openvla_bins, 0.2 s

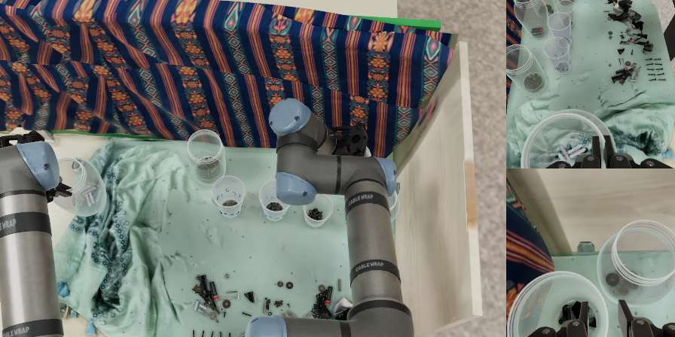R 228 11 1396, 52 36 77, -8 92 -37, 30. L -359 43 1167, 52 36 78, -8 92 -38, 7. Camera 1459, 0 -38 -92

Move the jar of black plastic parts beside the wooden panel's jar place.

128 125 120 128 128 128 104 128 128 128 128 128 128 0
